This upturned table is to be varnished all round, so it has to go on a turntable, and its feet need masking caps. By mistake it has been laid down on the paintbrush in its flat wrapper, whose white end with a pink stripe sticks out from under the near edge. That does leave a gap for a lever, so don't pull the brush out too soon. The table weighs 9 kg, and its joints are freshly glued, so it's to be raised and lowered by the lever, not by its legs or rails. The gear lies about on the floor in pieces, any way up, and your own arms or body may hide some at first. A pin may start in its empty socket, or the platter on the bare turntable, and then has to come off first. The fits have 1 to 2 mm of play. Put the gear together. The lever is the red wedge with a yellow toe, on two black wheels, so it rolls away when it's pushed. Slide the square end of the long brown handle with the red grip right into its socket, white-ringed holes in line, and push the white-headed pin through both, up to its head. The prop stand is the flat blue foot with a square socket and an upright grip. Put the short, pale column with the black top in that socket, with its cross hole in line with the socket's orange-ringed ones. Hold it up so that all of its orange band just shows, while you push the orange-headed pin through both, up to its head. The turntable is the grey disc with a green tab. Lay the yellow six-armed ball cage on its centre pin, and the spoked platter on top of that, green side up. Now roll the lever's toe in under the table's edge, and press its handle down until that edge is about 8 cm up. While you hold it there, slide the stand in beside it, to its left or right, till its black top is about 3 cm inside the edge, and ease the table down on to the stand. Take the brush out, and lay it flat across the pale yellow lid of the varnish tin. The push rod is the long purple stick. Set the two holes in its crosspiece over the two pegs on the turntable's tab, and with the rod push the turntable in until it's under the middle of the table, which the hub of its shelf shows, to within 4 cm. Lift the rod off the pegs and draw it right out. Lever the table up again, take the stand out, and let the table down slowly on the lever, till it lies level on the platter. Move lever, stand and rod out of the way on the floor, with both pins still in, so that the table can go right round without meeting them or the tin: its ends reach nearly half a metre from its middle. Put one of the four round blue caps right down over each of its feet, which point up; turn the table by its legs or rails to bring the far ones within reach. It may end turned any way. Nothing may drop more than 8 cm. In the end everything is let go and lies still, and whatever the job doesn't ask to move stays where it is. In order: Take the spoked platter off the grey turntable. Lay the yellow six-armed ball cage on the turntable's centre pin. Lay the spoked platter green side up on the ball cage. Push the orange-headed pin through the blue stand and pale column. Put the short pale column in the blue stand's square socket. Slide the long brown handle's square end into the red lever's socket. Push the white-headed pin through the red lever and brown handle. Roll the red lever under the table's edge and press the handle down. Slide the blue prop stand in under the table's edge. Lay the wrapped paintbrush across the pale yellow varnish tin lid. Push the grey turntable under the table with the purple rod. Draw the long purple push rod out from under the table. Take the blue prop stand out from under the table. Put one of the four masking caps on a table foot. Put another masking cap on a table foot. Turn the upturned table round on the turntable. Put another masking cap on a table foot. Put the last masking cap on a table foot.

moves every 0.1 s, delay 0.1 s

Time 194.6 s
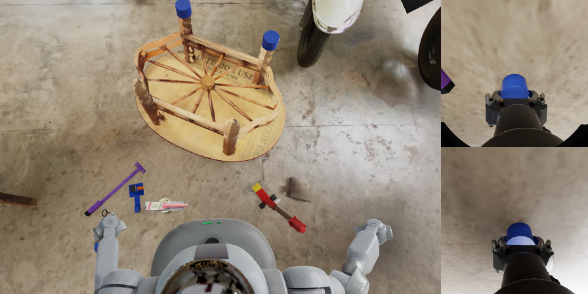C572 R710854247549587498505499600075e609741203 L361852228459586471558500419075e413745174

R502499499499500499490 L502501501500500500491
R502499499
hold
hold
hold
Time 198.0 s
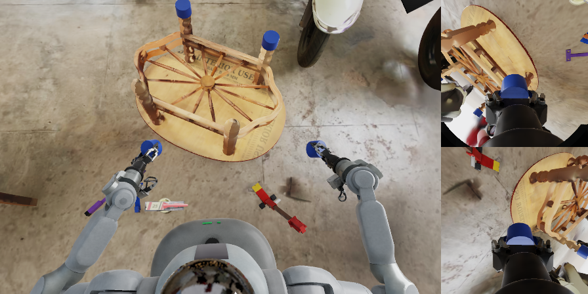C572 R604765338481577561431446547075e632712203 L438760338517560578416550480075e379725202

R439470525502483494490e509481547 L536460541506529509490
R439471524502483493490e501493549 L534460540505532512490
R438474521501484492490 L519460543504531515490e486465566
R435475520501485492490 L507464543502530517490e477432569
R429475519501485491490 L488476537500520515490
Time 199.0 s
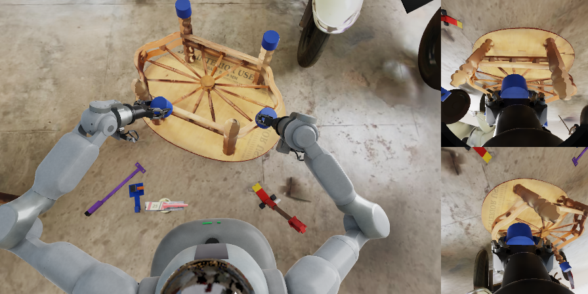C572 R544739357486584553403479509075e616707260 L447735370546572552416516552075e373679251

R421486490499493483490e469410571 L440492553495501515490
R431491487498494478490 L440493553495498513490e536457544
R459501490498497484490e465417541 L440496552495497512490
R484503496500498491490e483452517 L441494553496496511490
R503506499499500497490 L461494533498496506490
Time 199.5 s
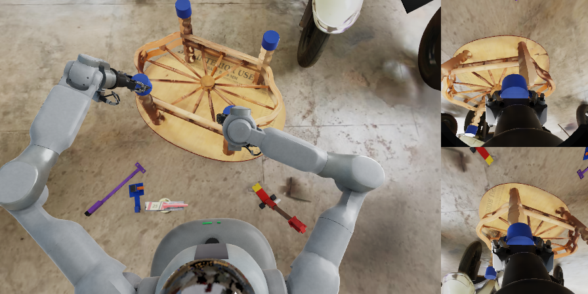C572 R517734354501586551400500502075e601679285 L422733396529585544416501554075e387660270

R502502500 L480497513500496502490
L493502500
L499502499
L499502498
L499502498
L499502499
L499502499
L500502499
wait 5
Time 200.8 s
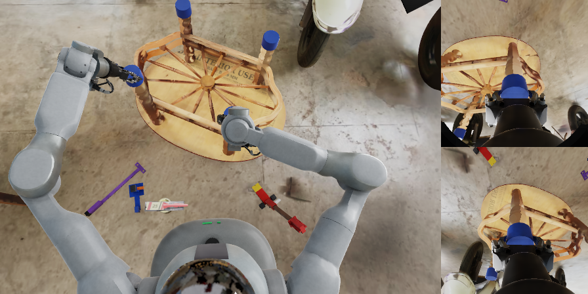C572 R517734354501587550400500502075e601676285 L418732399526586545414499551075e394659276

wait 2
R500503500 L500503500
R501506500 L501506501
R501507500e503485498 L501506501501501500490
R502508499e503480498 L501506502
R504508499501499499490 L501506501e502493500
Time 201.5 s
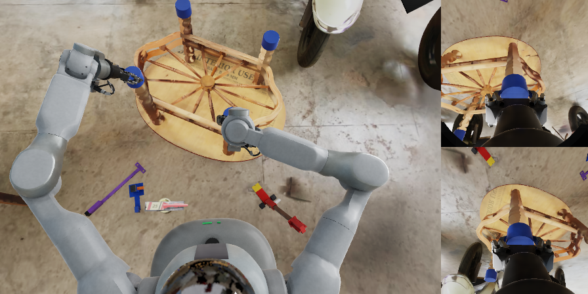C572 R517735355500586550400499502075e601673285 L418734400526585545414499551075e394659276

R503509498 L501506501501500500490e503491500
R501508498e501486499 L498505501
R500508499e500481499 L501505501
R503508499 L502505501
R501510497 L502507500
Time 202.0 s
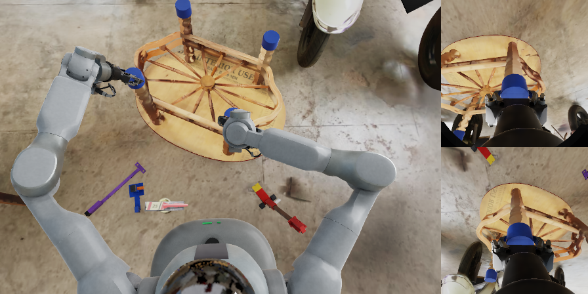C572 R518739354500586551400500501075e602667284 L417737400526585546414499551075e394658276

R499508498 L502507501e504494502
R499508499e498487500 L501506501e504492502
R499508499e497484500 L498505501
R501508499 L498503502
R500509498 L500504501
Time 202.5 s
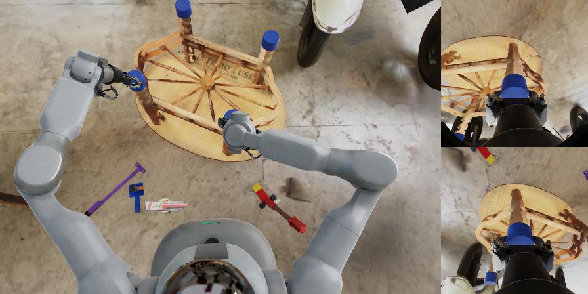C572 R518742354500586551400500501075e602663284 L418740400526585546414499551075e396657277

R499508498 L500507501
R498509499e497493501 L501507501e504495502
R499508499e496491501 L500506501e505493502
R500507499 L498505501
R500508499 L499504501
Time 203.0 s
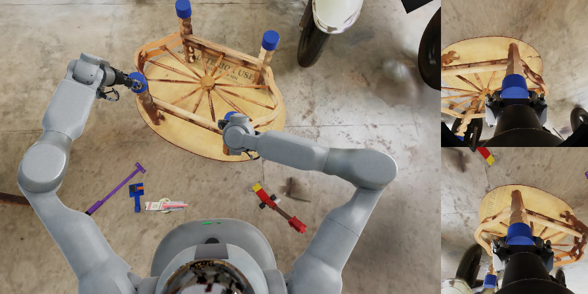C572 R518745354500586550400500501075e601662284 L418744400526585545414499551075e397657278

R499508499 L500504501
R499509499 L501507500
R499509499e497496501 L501507501
R499508499e497495501 L501507500e504495502
R500507500 L501506501e505494502
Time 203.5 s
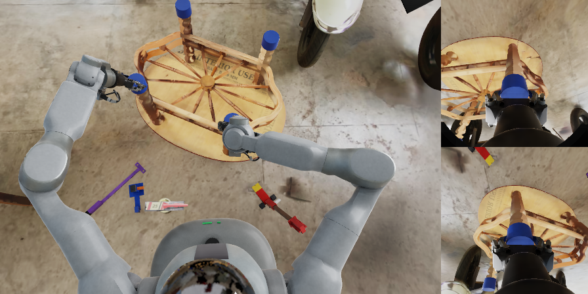C572 R518749354500586550400500501075e600662285 L418747400527585546414500551075e397658278

R499508500 L500506500
R499507500 L501504501
R500505499 L501504500
R500503499 L501503500
R500500500 L500500500
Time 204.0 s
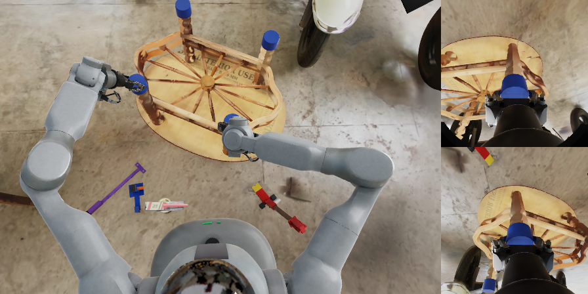C572 R518750354500586550400500501075e600662285 L418748400526585546414499551075e398657279

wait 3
R500501500500500500522 L500500500500500500523
R500500500500500500522 L500500500500500500523
R500500500500500500518 L500500500500500500518
R500501500500500500506 L500500500500500500505
R500486491 L496485492
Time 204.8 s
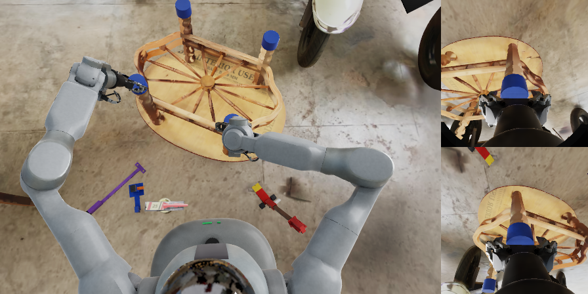C572 R518750354500586550400500501096e600661284 L418748400526585546414499551096e397655277

R500470481 L492471484
R498460478 L487460481e485467477
R497460478e507474489 L489461480e488467477
R498477486e503481493 L494479487
R500492495 L499493495
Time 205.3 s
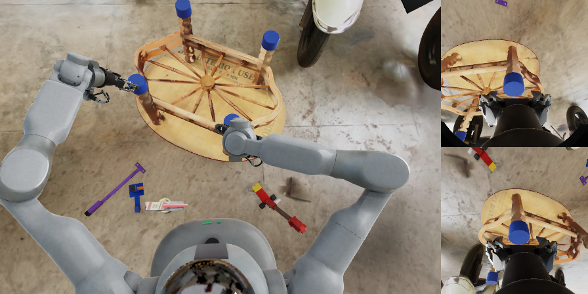C572 R517734346500586551400499501096e602654282 L413732393526584547414498551096e393646271

R502503497 L501503497
R500502498
R500502498
R500501498
R500501498
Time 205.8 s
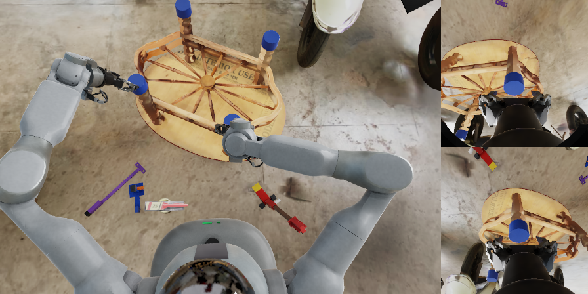C572 R518735346500586551400500501096e603653281 L413733392526585546414499551096e392645270

R500502498
R500502498
R500501498
R500501498
R500502498
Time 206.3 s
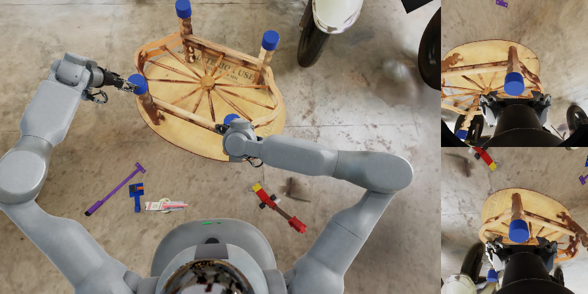C572 R518735346500586551400500501096e603653281 L413733392526585546414499551096e392645270

R500502498
R500501498
R500501498
R500502498
R500502498
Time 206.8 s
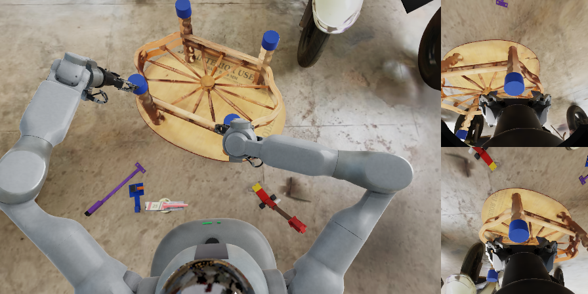C572 R518735346500586551400500501096e603653281 L413733392526585546414499551096e392645270

R500501498
R500501498
R500502498
R500502498
R500501498
hold
R500502498
R500502498
done
